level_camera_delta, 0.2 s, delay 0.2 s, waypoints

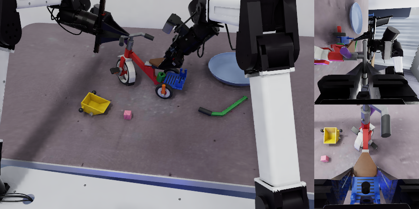R 16 448 702, -67 73 16, 28 4 96, 50. L -99 366 720, 94 27 -20, 27 -96 -4, 10. Camera 550, -1 66 75, 100 1 0

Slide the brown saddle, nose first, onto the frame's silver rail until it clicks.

R478499507500502500486 L499500501499499500490
